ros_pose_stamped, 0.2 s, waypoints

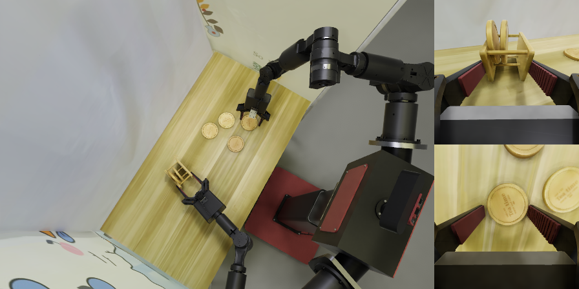R 421 -205 7, -4 21 -98, 99 17 0, 81. L 541 181 39, 88 -27 -38, -29 -96 0, 75. Camera 340 247 1478, 11 -19 -98, -87 -49 0
right_pose: {position: {x: 0.4209, y: -0.2047, z: 0.0069}, orientation: {x: -0.640, y: -0.761, z: -0.069, w: 0.083}}
right_gripper: {position: 0.0810}
left_pose: {position: {x: 0.5409, y: 0.1809, z: 0.0387}, orientation: {x: 0.821, y: -0.124, z: 0.551, w: 0.083}}
left_gripper: {position: 0.0750}

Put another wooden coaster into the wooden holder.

right_pose: {position: {x: 0.4210, y: -0.2048, z: 0.0069}, orientation: {x: -0.640, y: -0.761, z: -0.069, w: 0.083}}
right_gripper: {position: 0.0705}
left_pose: {position: {x: 0.5409, y: 0.1810, z: 0.0386}, orientation: {x: 0.821, y: -0.123, z: 0.551, w: 0.084}}
left_gripper: {position: 0.0687}
